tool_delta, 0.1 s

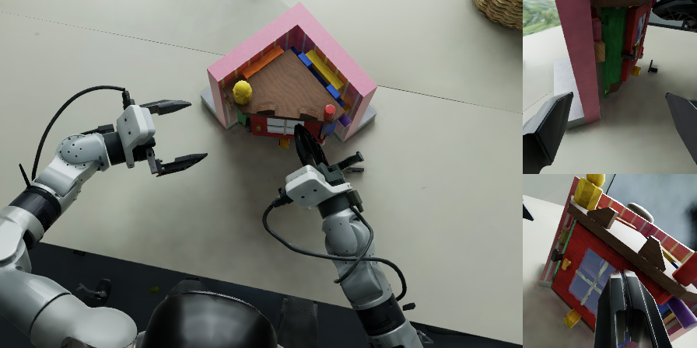R 56 778 268, -39 -1 92, 79 -51 33, 0. L -105 816 284, 93 19 31, 31 0 -95, 82. Camera 936, 0 97 25, 100 0 0

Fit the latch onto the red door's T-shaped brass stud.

R499501490500500500500 L500500500500500500501
